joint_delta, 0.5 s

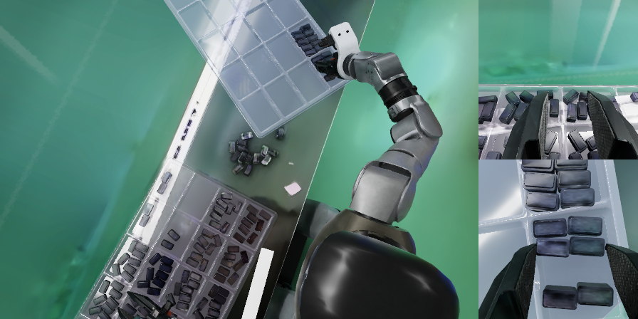R joints 18 -50 -41 21 58 50 5, 124 -482 34, 45 -35 -82, -69 -72 -7, 53. L joints -5 15 15 -28 -12 42 -18, 331 189 120, 94 -17 -30, -16 -99 4, 29. Camera 169 2 881, 8 -20 -98, -93 -36 0

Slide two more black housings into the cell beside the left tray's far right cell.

R524473414397585620408490 L500500500500500500500499
